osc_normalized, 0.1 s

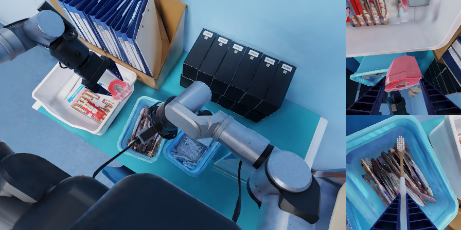R 288 169 112, -24 37 -90, 35 90 28, 12. L 339 347 177, 7 -53 -85, 100 0 9, 64. Camera 150 0 867, 27 16 -95, 50 -87 0

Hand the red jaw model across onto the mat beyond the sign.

[0.000, 0.003, -0.012, 0.000, 0.000, 0.000, 1.00, -0.003, -0.002, 0.001, 0.000, 0.000, 0.000, 0.54]
